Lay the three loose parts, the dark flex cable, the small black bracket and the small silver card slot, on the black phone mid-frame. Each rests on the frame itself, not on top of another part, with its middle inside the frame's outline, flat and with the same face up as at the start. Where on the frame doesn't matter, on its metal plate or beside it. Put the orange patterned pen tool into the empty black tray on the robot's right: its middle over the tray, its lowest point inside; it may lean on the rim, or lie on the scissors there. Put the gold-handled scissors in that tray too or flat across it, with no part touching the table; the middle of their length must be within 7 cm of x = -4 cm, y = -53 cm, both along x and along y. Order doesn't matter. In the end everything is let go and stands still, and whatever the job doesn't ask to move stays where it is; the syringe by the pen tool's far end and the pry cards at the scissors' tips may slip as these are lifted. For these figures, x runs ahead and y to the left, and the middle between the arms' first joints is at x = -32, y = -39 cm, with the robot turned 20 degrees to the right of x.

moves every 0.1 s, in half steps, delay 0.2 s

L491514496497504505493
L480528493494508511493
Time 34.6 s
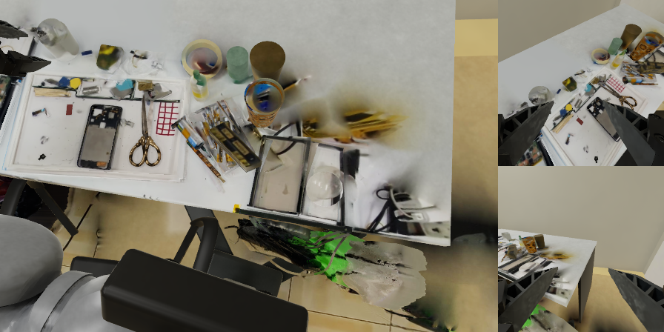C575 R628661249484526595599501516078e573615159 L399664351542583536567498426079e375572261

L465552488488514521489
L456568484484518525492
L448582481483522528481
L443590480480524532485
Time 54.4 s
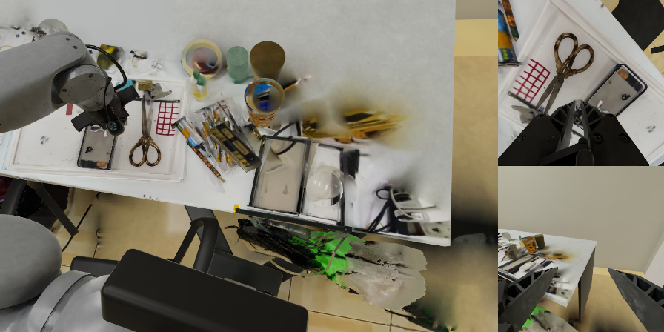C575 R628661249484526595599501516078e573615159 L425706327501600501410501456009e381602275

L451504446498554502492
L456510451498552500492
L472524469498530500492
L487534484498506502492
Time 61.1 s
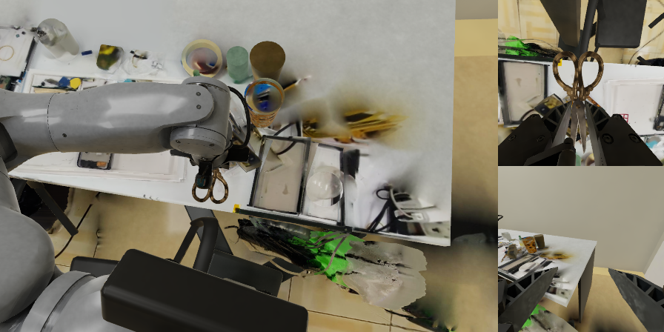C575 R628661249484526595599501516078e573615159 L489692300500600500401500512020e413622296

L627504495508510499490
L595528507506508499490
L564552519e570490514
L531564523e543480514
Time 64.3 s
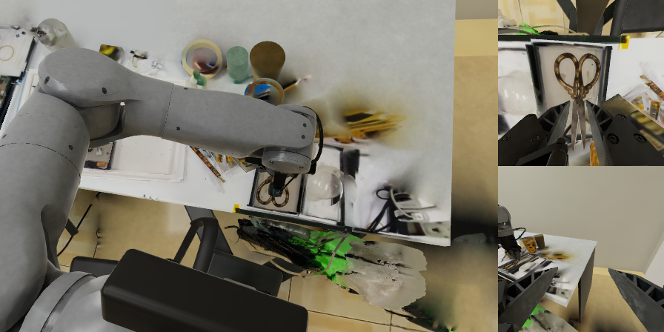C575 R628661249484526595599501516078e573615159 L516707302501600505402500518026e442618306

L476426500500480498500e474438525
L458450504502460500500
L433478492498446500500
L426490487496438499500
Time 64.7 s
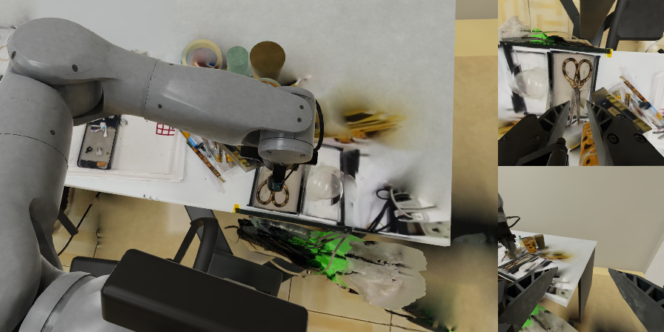C575 R628661249484526595599501516078e573615159 L511693302500600505400500503026e436611309

L417500483494436499495e428480493
L419502482496436499495e427474489
L426512493498442502500
L437524489496444501500
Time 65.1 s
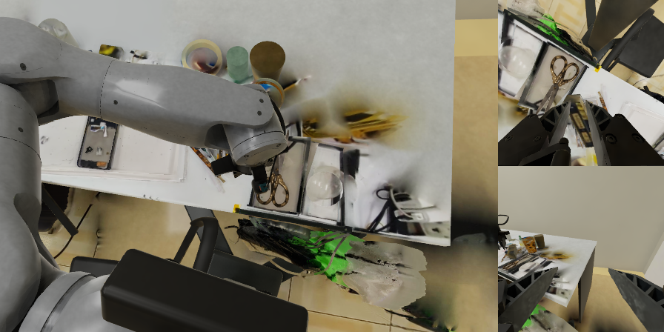C575 R628661249484526595599501516078e573615159 L496691299500600502410501457022e423609307

L457546490496468501500
L472564491498492500500
L485570495
L491568494
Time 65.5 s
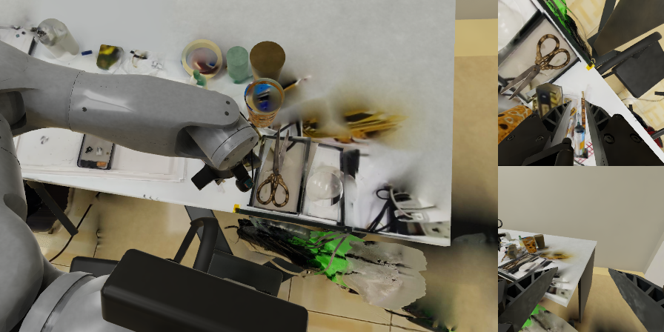C575 R628661249484526595599501516078e573615159 L488700298501600501423501437021e415612304

L497540496
L497514496
hold
hold
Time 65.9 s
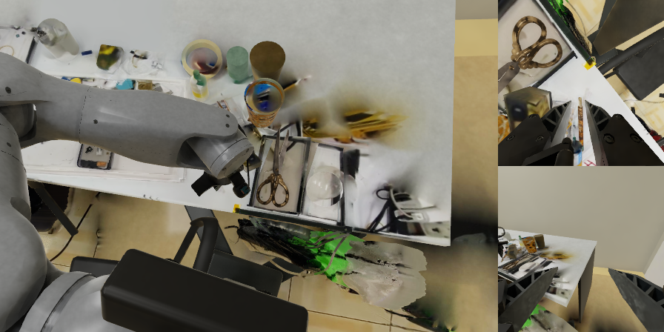C575 R628661249484526595599501516078e573615159 L487708297500600500423500436021e415616302

hold
L498504500
L498506500
L496508499
L496510501
L496510499
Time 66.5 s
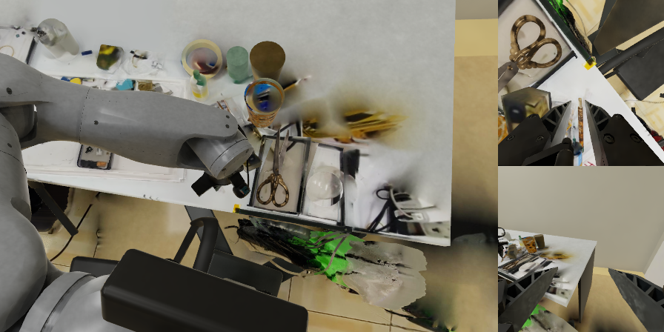C575 R628661249484526595599501516078e573615159 L487709297500600500423500436021e415616302

L494510499
L496510499
L496508501
L496506501
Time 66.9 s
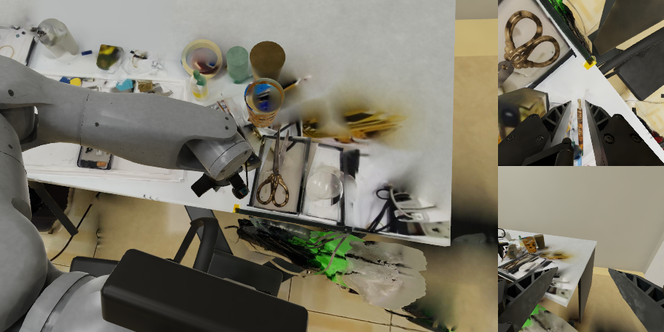C575 R628661249484526595599501516078e573615159 L486711297500600500423500436021e415617301

L498504498
L498506498
L498508500
L498510500
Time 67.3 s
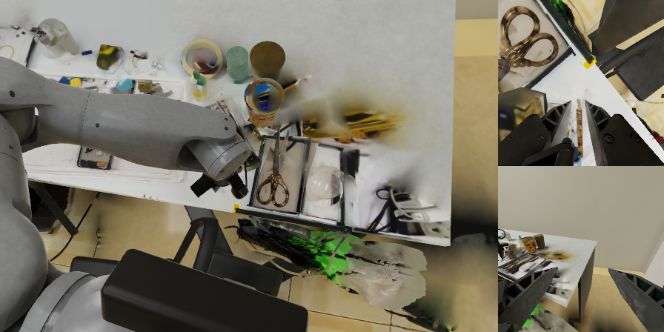C575 R628661249484526595599501516078e573615159 L486712297500600500423500436021e415617301

L500508498
L500508498
L500508498e497512492
L498508498e497512492
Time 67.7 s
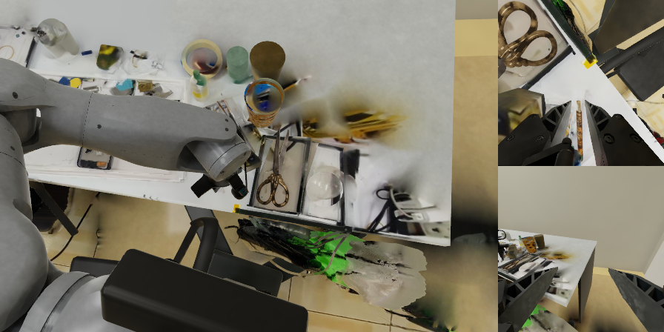C575 R628661249484526595599501516078e573615159 L486714297500600500423500436021e415618301

L500508498
L498504500
L500502500
hold
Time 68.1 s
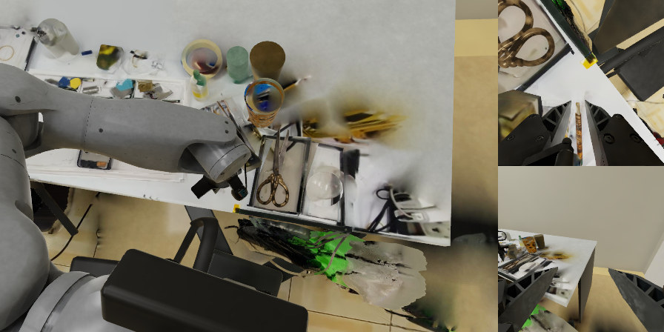C575 R628661249484526595599501516078e573615159 L485715297500600500423500436021e415620300

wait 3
L500500502500500500479
L500500502500500500479
L500500500500500500493
L500500500500500500493
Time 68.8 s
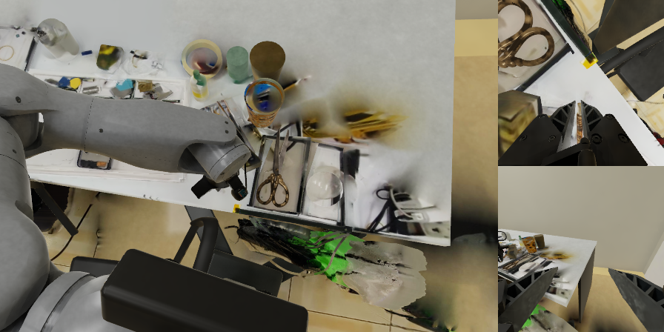C575 R628661249484526595599501516078e573615159 L485715297500600500423500436008e415620300

L500500500500500500493
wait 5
L503496481
L505494460
L506468456
L504444467
L512416486
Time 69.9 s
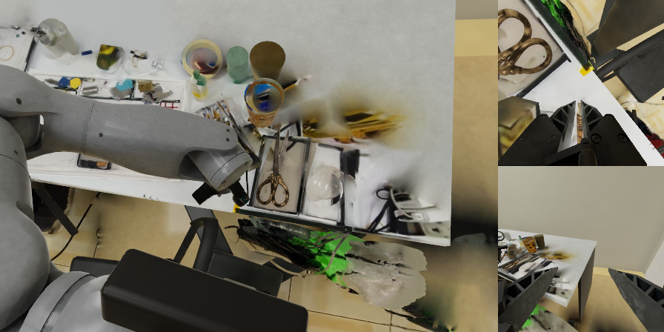C575 R628661249484526595599501516078e573615159 L486713291499600500423500436008e415619300

L517398493
L544418496499522496493
L566448494497544496493
L585474488496556499493
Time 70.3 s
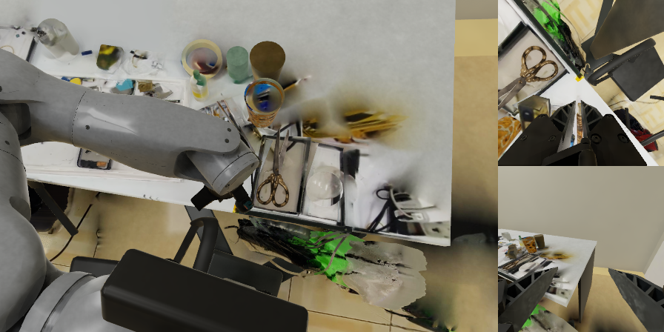C575 R628661249484526595599501516078e573615159 L490696288500600499419500441008e420614304

L597492486496564499493
L603500485498564498493e621472526
L603500485498562498493e623464518
L585516497500556500493
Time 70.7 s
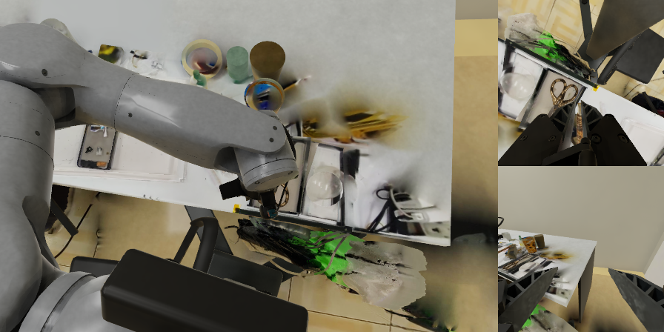C575 R628661249484526595599501516078e573615159 L510693285501600495402500482008e437611309

L569534499498546500493
L536554506498524502493
L510568510e527514491
L495558505e513510494
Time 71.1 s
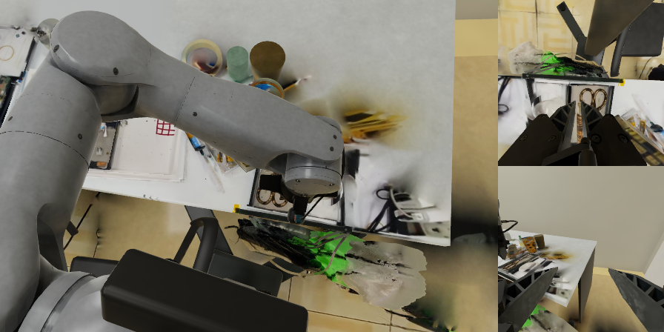C575 R628661249484526595599501516078e573615159 L524698285500600494401501515008e453609309

L494540501
L498526498
L496520499
L498510500500500500514
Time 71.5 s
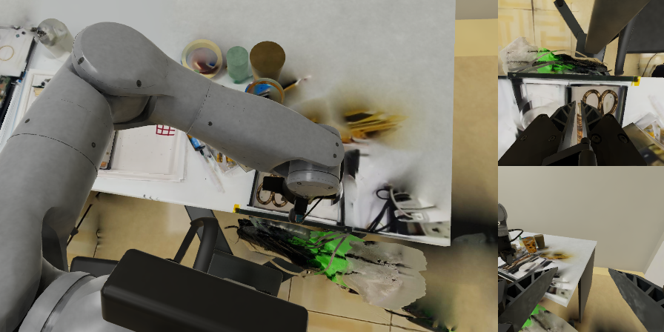C575 R628661249484526595599501516078e573615159 L524708285499600494401500515008e457612308

L498504500500500500509
L498502500500500500505
hold
hold
